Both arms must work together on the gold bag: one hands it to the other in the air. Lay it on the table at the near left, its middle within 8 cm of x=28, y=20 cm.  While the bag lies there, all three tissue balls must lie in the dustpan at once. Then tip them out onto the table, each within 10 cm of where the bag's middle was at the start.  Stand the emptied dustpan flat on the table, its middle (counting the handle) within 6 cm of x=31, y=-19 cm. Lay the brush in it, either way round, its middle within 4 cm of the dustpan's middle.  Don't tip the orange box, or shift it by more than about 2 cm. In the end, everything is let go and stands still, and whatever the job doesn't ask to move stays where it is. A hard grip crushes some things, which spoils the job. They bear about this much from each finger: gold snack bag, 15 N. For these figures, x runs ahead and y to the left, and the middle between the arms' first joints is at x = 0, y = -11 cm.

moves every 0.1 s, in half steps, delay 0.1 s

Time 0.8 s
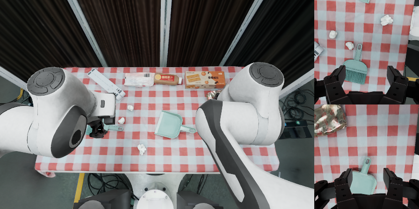C567 R559662304497600505501505400050e554558188 L456655298504600505505505400065e428561182

R556568594531458525500 L663562560494484487500
R553562587534456524500 L665562562494484487500
R553562584537454524500 L664564559494484487500
R550562580534456522500 L666566557494484487500
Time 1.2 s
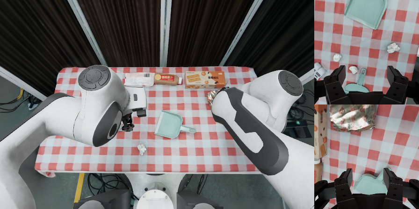C567 R567671317480596520520524405050e558557203 L479663305509599507512506401065e432557198

R542550563525468514500 L620550542493488488500
R549554568526468512500 L622552543493488488500
R554558571529464514500 L626554548496486488500
R559566574534456517500 L644558553498484489500
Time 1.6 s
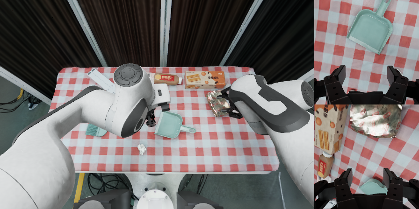C567 R574677326466588532533543416050e560558215 L498669311513599507518504402065e437557214

R572576573535454520500 L658568554498484489500
R584582573535454520500 L666576557497486491500
R589588569536454521500 L666582560497486491500
R589592565536452521500 L664584563498486489500
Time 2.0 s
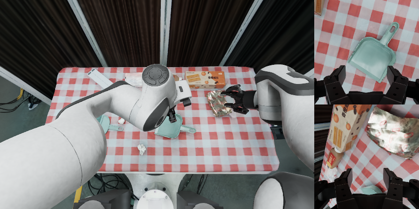C567 R582684334448576538544563435050e562563234 L520676317518598509525504403065e443562230

R587596554538452522500 L661586564498486489500
R581598548537454524500 L657588566499486490500
R567596536535458523500 L653594566501484491500
R555590526532462521500 L651598564501484491500
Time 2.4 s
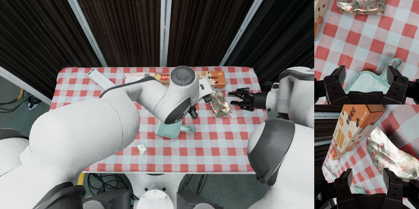C567 R594695339431562538548578460050e571577254 L543686323524597509532501405065e453572247

R539574518527470517500 L637602560502486494500
R525556514522476514500 L623604556502488494500
R513532513513484509500 L590594549503490495500
R504514512508490505500 L562582540503490495500
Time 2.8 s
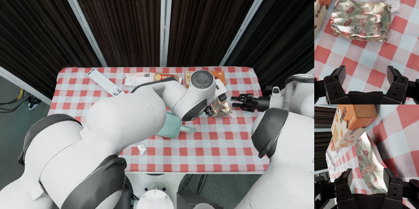C567 R600706340421551534546586477050e582591264 L562699329527596510538499408065e464585257

R500504512505494503500 L534556532504494498500
R497500508505496503500 L515532524
R500502504 L507514519
R500504500 L505506515
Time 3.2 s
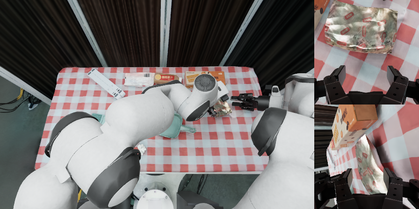C567 R600707341420550533546586480050e583593265 L567706332529595511540498408065e469593261

R502506501 L505508510
R502508501 L505510508
R503506502 L504512505
R502504501 L504512505
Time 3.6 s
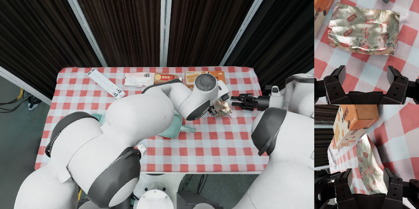C567 R600707341419549532546587482050e584594265 L568706333529595512541500409065e469593261

R501502503 L505510503
L502506504
R499496502
R499496502
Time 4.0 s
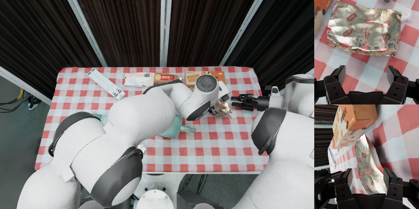C567 R601708341419549532545587482050e584595266 L568708333528595513541500409065e470594261

hold
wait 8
R497510501497504501500
R493524503497506501500
R492534502497508501500 L500516500501500498500
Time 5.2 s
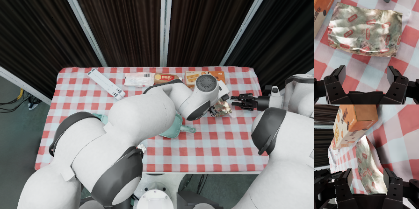C567 R601707342419548533545588482050e584595266 L568708334529595513541500409065e470595262

R490546501497508501500 L502536501502502497500
R494546498497506498500 L505560503503504492500
R497540498 L507580504504506491500
R501530498 L517580511504508491500
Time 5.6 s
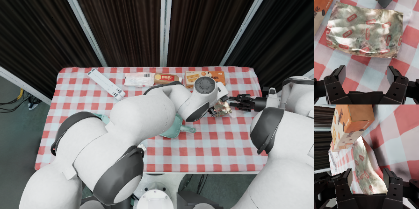C567 R599711342419547535543588480050e584596267 L569711334531594514541500409065e471596262

R503524499 L527568517503508492500
R504518500 L534542524500516496500
R504518500 L540518533500526496500
R504516500 L547504535499536497500
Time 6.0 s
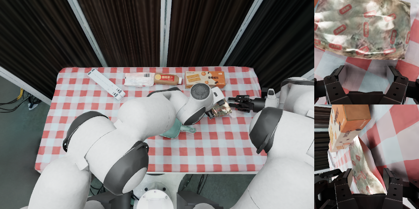C567 R599712342419548535543588479050e584597267 L571720335534593514537501407065e473603266

R503516499 L545502537499542497500
R503516499 L547504538499544497500
R503516499 L548508536498546496500
R503514499 L553510529497544498500
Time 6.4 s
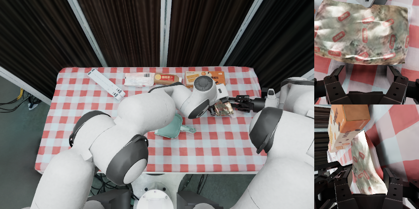C567 R599713342420548535544588479050e584597267 L576720338535593508518502402065e472610269

R501510498 L556510527496544495500
R498504499 L559510519496532495500
R498504499 L562508511497522493500
R494504498 L554508504497514493500
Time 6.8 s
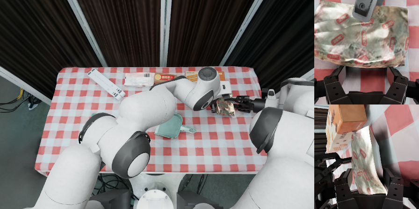C567 R600714342421549536545587479050e585598267 L580720342535594501500501400065e474619272

R491504499 L547506497500508493500
R487492499 L542504494498506492500
R487482499 L538502493498504492500
R487482499499498502478 L535498494498504492500
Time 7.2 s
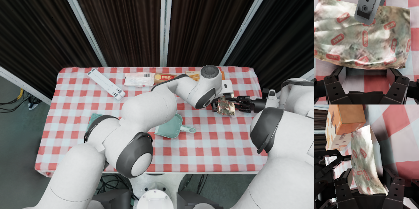C567 R601714342421549537545587479050e585598267 L582721343534594499497500400065e475623272

R487484499499498502478 L532492492498504492500
R485482497499498502480 L532494492498504492500
R478478498500496507494 L533494490498504492500
R475476498500496507500 L534494488498504492500
